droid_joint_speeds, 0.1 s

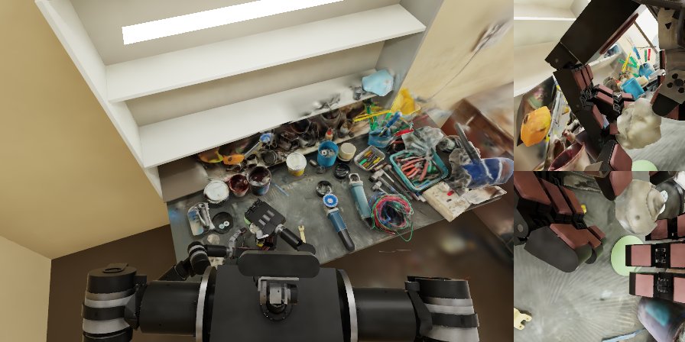R joints 106 -113 -103 -57 78 23 -110, 423 72 141, -17 82 -54, 96 0 -30, 44, tips -28 91 160, -19 156 182, -38 153 136, -34 173 110. L joints 63 73 138 100 114 54 149, 414 96 143, 63 -5 -78, -22 95 -24, 83, tips -27 -95 160, -2 -183 189, -10 -206 164, -10 -223 134. Camera -111 25 1467, 55 4 -84, 3 -100 -2

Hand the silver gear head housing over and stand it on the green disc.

[0.00, 0.00, 0.00, 0.00, 0.00, 0.00, 0.00, 0.64, 0.000, 0.000, 0.000, 0.000, 0.000, 0.000, 0.000, 0.000, 0.000, 0.000, 0.000, 0.000, 0.01, -0.02, 0.00, 0.01, -0.01, 0.00, 0.01, 0.32, 0.000, 0.000, 0.000, 0.000, 0.000, 0.000, 0.000, 0.000, 0.000, 0.000, 0.000, 0.000]
